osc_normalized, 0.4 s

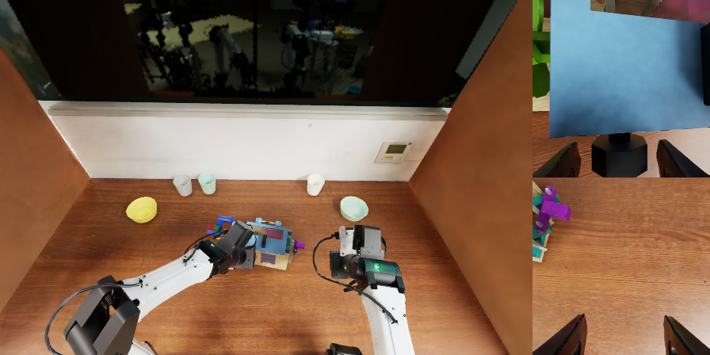R 249 -275 201, 49 1 -87, 3 -100 0, 43. L 308 4 116, 42 -31 -85, -19 -95 25, 46. Camera -57 -32 886, 69 -3 -73, -1 -100 3

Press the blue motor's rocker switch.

[0.000, 0.000, 0.000, 0.000, 0.000, 0.000, 0.08, -0.076, 0.065, 0.103, 0.021, 0.020, -0.004, 0.02]
